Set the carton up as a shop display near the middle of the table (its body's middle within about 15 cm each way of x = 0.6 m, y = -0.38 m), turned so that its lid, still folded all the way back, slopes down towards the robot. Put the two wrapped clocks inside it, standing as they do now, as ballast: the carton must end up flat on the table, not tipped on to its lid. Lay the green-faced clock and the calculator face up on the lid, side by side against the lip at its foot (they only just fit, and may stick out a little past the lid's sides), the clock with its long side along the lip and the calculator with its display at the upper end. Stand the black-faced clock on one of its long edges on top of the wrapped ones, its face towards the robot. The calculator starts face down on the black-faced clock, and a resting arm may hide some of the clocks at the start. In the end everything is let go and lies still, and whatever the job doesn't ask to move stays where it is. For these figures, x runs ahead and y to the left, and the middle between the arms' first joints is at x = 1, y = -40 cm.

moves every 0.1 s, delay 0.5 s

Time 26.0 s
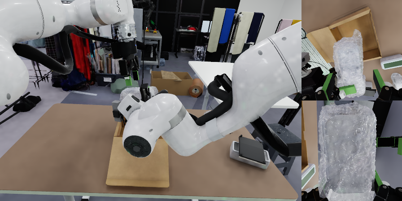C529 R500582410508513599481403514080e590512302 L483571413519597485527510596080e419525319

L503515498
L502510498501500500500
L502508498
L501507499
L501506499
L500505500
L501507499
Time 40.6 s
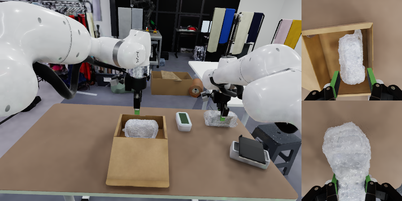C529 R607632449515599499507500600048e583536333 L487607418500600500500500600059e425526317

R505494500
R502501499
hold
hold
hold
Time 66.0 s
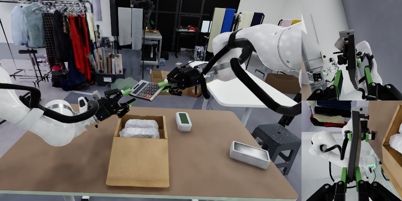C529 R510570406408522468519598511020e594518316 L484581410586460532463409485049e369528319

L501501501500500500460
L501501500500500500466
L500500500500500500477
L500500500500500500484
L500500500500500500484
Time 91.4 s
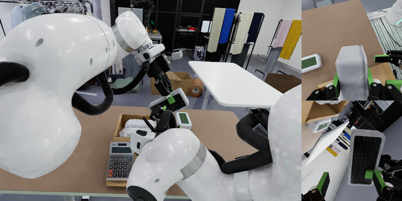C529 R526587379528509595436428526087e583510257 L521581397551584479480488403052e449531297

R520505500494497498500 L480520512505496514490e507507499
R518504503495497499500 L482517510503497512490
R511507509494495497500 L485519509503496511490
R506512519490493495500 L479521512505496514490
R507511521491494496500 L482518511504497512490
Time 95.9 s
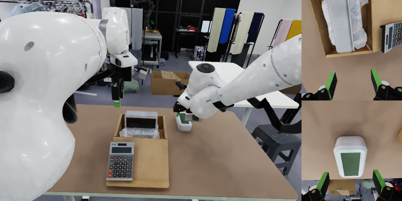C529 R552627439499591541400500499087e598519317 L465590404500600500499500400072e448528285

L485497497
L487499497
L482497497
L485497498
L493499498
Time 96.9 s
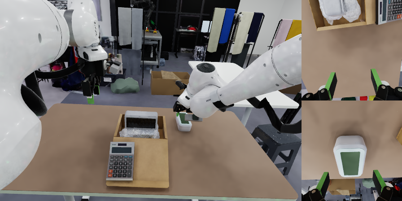C529 R552626439499591541400500499087e598519317 L443585401500600500499500400072e442522280

L494499498
L497500499
hold
hold
hold
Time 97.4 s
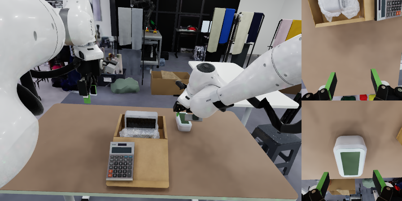C529 R552626439499591541400500499087e598519317 L440585400500600501499501400072e441522280

R501507504
R501513508
R501521513500501500500
R500523516
R499522514
R499520513
R500516510
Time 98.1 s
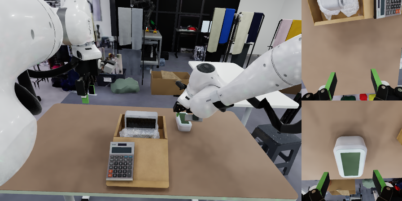C529 R552628439499591541400500498087e598519318 L438584400500600500499500400072e441522279

R500513509
R500506505501501499460
R499502503501501499460
R498500501501500500460
R501500502500500500460
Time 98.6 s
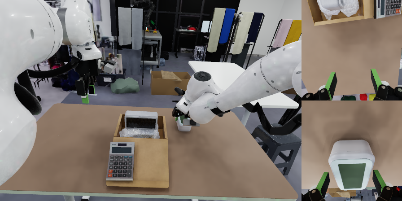C529 R553638445499592540400500499087e598525326 L438585400500600500498500400072e441521279

R501501502500500500460
R500500502500500500460
R499500501500500500460
hold
hold
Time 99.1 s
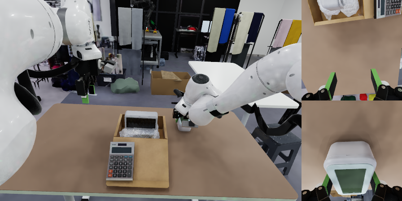C529 R553641446500591541400500500074e598527328 L438584400500600500499500400072e441521279

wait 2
R500488500
R500476500
R500461499
R501456497
R500462498
R501468498
R500485499
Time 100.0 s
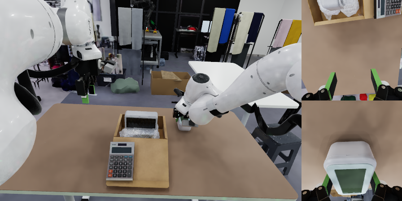C529 R553638447500591541400500500074e598527327 L438584400500600500499500400072e441521279

R501496499
R500502499
hold
hold
hold
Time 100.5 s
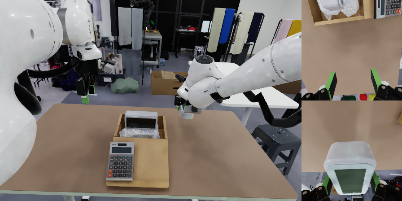C529 R553620447500591541400500500074e598521320 L438584400500600500499500400072e441521279

hold
hold
hold
hold
hold
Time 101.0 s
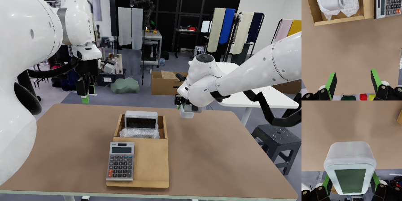C529 R553619447500591541400500500074e598520319 L438584400500600500499500400072e441521279

R496498493501503501490
R493496485502507502490
R489494475503510502490
R488493472503512502490
R487493471504513503490
R487493472504513503490
R488493471504513503490
R488492472503513503490
R488492472503513502490
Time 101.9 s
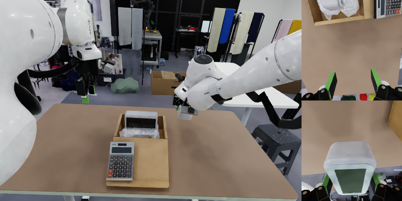C529 R548617438502590543401496513074e596516312 L438584400500600500499500400072e441521279

R487492472503513502490
R486493471503513503490
R487492471503513503490
R488492471504513503490
R487492471504513503490
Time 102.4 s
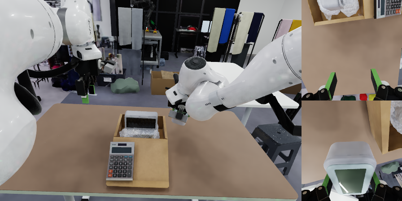C529 R542614425507588547406490534074e592511301 L438584400500600500499500400072e441521279

R487493471503513503490
R488493472503513503490
R486496472503513503490
R487501471503513503490
R487506472503513503490
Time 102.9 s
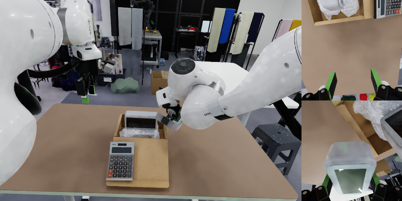C529 R535610410514585550418482554074e589509290 L438584400500600500499500400072e441521279

R487508473503513503490
R487510473503513503490
R487509472503513503490
R487510473503513503490
R486511473503513503490
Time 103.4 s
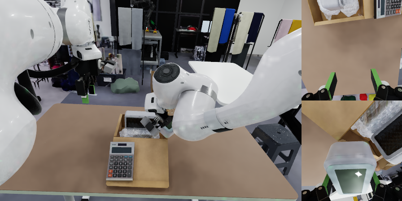C529 R527609395521584551434474570074e587507281 L438584400500600500499500400072e441521279

R485510473503513503490
R485509473503513503490
R486509473503513502490
R486510473503513503490
R485510474503513503490
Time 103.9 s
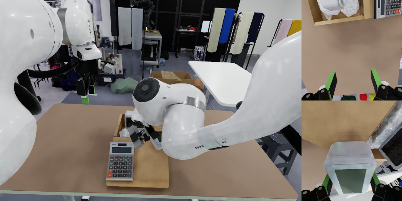C529 R521614380528582549454466582074e585508279 L438584400500600500499500400072e441521279

R487509476503512503490
R491506484502508501490
R492504488502506501490
R493504488502507501490
R492505485501506501490
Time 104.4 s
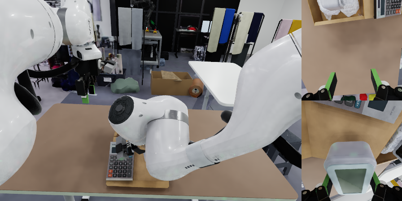C529 R514620366535581547477459588074e583509283 L438584400500600500499500400072e441521279

R493504488501505501490
R496501495501503501490
R497501495500503500490
R497501495500503501490
R495502493500503501490
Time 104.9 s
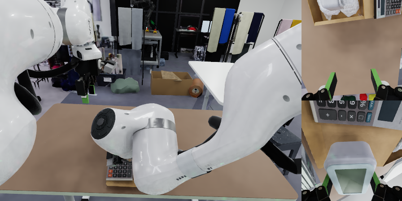C529 R510623357539581544491455589074e580510287 L438584400500600500499500400072e441521279

R496502493500503501490
R496502492501503500490
R496502494500503500490
R497501497
hold
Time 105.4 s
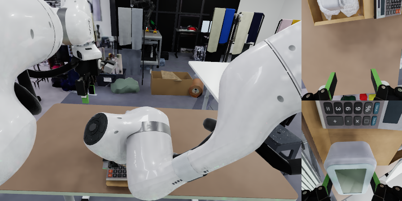C529 R508624354540581543498454589074e579511289 L438584400500600500499500400072e441521279

hold
hold
hold
R501506503
R503514506
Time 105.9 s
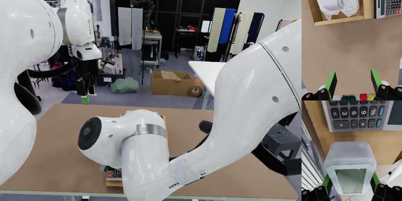C529 R506625351541581542501453588074e578511291 L438584400500600500499500400072e441521279

R504520509
R503520509
R501513507
R500509505
R499504502501500501514
R499502501501500501514
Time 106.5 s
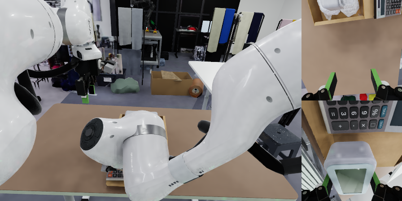C529 R507628353542581542501454589074e578512293 L438584400500600500499500400072e441521279

R499501501501500501514
R501501500500500500508
hold
hold
hold
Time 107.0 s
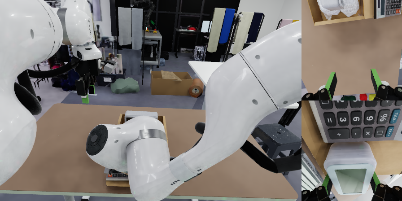C529 R508634355542581542501453588076e577514298 L438584400500600500499500400072e441521279

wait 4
R501487494
R502474488
R510459486
R520457489
R533460499
R538463504
R542464507
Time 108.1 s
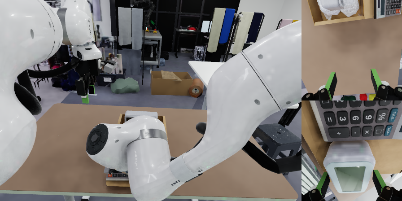C529 R508629354541581542501453588087e579512291 L438584400500600500499500400072e441521279

R541465507
R535470506
R529476504
R515489501
R505498500
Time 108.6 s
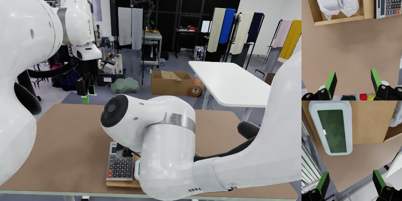C529 R524607353542580543501453588087e588508263 L438584400500600500499500400072e441521279

R499503499
R499502500
hold
hold
hold
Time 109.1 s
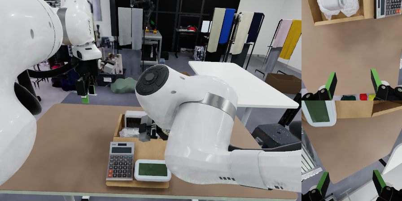C529 R535597355541581543501453588087e595510249 L438584400500600500499500400072e441521279

hold
hold
hold
hold
hold
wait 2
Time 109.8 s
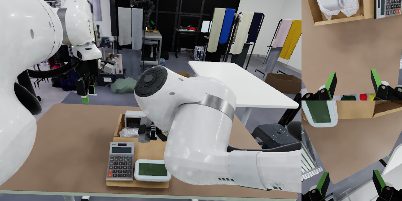C529 R535598355541581542501453588087e595510250 L438584400500600500499500400072e441521279

hold
hold
hold
hold
hold
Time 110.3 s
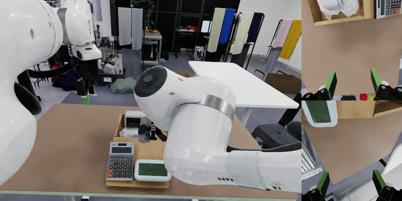C529 R535598355541581542501453588087e595510250 L438584400500600500499500400072e441521279

done
